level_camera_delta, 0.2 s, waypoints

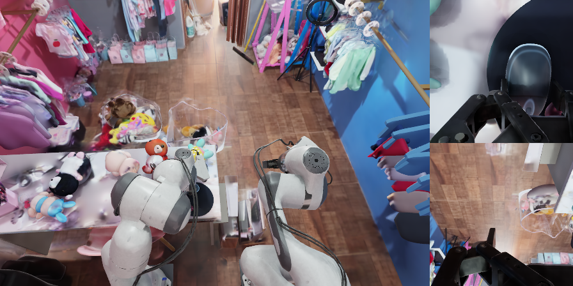R 249 859 498, -3 88 48, -100 0 -7, 88. L -138 1234 563, 0 100 -2, 29 -2 -96, 52. Camera 1270, 0 82 57, 100 0 0

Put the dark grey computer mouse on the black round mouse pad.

L498507504502499500459
